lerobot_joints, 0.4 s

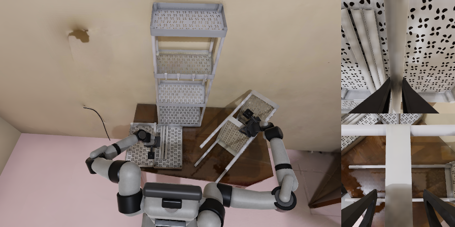R joints 42 104 63 -105 57 34 -62, 466 -387 325, 36 45 -82, 77 -64 0, 65. L joints -33 46 -56 -99 -76 -36 -52, 421 148 94, 23 0 -97, -4 100 0, 15. Camera -133 -1 1373, 53 4 -85, 8 -100 1
{"right_j1.pos": 42.4, "right_j2.pos": 104.0, "right_j3.pos": 63.2, "right_j4.pos": -104.9, "right_j5.pos": 56.7, "right_j6.pos": 33.5, "right_j7.pos": -61.9, "right_grip.pos": 72, "left_j1.pos": -33.2, "left_j2.pos": 46.2, "left_j3.pos": -56.2, "left_j4.pos": -99.3, "left_j5.pos": -76.5, "left_j6.pos": -35.9, "left_j7.pos": -52.3, "left_grip.pos": 16}

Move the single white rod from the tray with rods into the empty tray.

{"right_j1.pos": 43.5, "right_j2.pos": 106.4, "right_j3.pos": 61.8, "right_j4.pos": -104.2, "right_j5.pos": 59.2, "right_j6.pos": 32.0, "right_j7.pos": -59.5, "right_grip.pos": 73, "left_j1.pos": -28.4, "left_j2.pos": 43.7, "left_j3.pos": -54.5, "left_j4.pos": -89.0, "left_j5.pos": -87.1, "left_j6.pos": -36.6, "left_j7.pos": -42.1, "left_grip.pos": 0}
